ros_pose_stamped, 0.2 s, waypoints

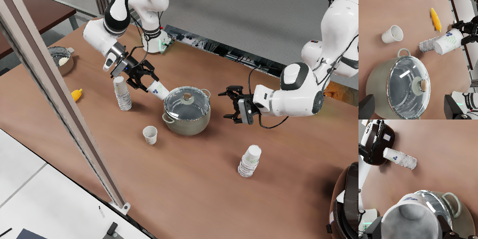R 540 -105 309, -10 80 -59, 49 -48 -73, 72. L 506 221 339, 0 -83 -56, -33 -53 78, 89. Camera 1142 422 1090, -51 -33 -80, -53 85 -1
right_pose: {position: {x: 0.5405, y: -0.1052, z: 0.3090}, orientation: {x: -0.857, y: -0.251, z: -0.070, w: 0.446}}
right_gripper: {position: 0.0723}
left_pose: {position: {x: 0.5065, y: 0.2213, z: 0.3391}, orientation: {x: 0.870, y: -0.148, z: 0.080, w: 0.463}}
left_gripper: {position: 0.0892}

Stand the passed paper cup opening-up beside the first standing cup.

right_pose: {position: {x: 0.5642, y: -0.1162, z: 0.2845}, orientation: {x: -0.902, y: -0.283, z: -0.058, w: 0.323}}
right_gripper: {position: 0.0322}
left_pose: {position: {x: 0.5136, y: 0.2800, z: 0.3213}, orientation: {x: 0.930, y: -0.155, z: 0.059, w: 0.328}}
left_gripper: {position: 0.0896}
